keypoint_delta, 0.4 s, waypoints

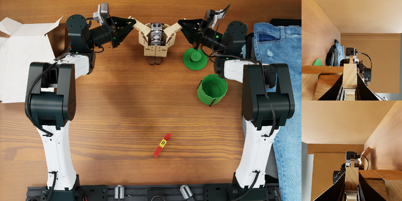R 117 712 511, -86 0 50, 0 100 -1, 13. L -42 711 508, 91 1 42, 0 -100 1, 13. Camera 866, 2 95 32, 100 -2 0

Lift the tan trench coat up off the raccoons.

R508496522482504460482493462 L494497522515502457515491459
